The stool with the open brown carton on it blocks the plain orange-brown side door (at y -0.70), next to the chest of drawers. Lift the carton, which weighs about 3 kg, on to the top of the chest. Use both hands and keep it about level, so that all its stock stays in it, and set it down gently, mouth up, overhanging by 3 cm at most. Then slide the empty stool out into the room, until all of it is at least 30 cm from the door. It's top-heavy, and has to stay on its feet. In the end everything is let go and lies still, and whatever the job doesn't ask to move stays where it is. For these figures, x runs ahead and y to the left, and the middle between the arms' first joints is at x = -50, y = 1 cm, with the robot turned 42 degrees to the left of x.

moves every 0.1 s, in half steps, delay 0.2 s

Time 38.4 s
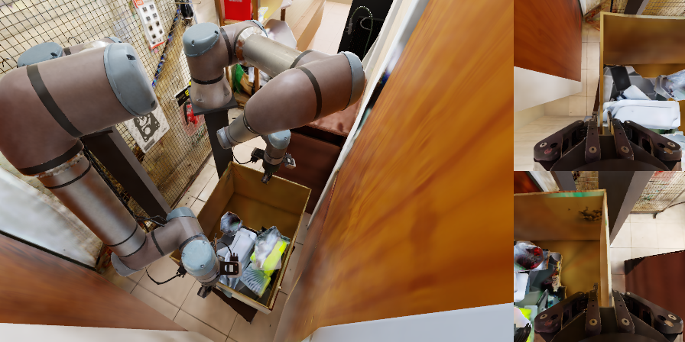C554 R514720395490599504542500591023 L465720289500600500542500591023

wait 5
R504500500 L506500497
R508500499 L511500495500498500500
R510500497500498500500 L517500492
R513500495 L519500492
R513500491 L521500492
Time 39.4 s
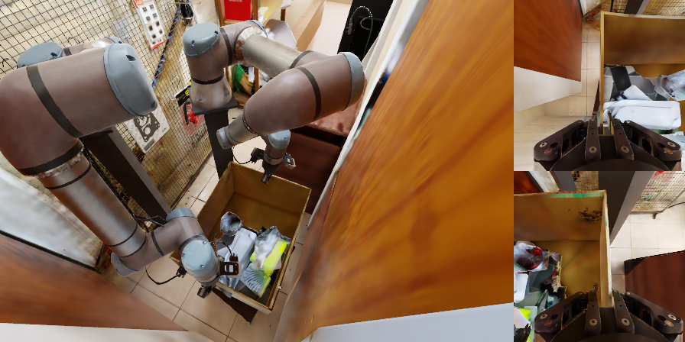C554 R513720396490599505542499591023 L466720289500600500542500591023

R513500491498496500500 L519500494500496500500
R511500491 L519500494
R511500491 L517500496
R511500491 L517500496
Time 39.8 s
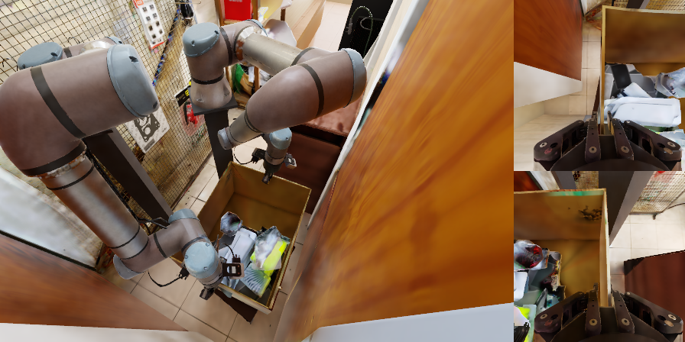C554 R515720395490599505541499591023 L468720288500600500541500591023

R509500493 L515500496
R509500493 L515500496
R509498493 L512500497
R507498493 L510500497
